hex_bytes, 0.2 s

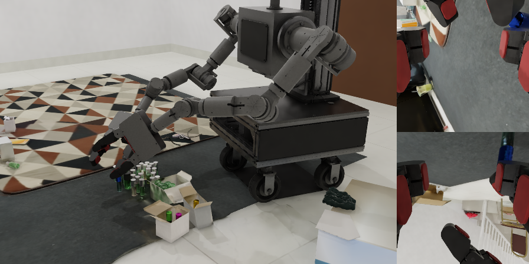R -393 783 1739, -36 49 -79, 93 10 -36, 106. L -382 743 1692, -72 61 33, 52 79 -32, 106. Camera 947, 0 34 94, 100 0 0

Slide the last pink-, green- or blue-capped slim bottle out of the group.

80B80780680080080000180381980D800800800011
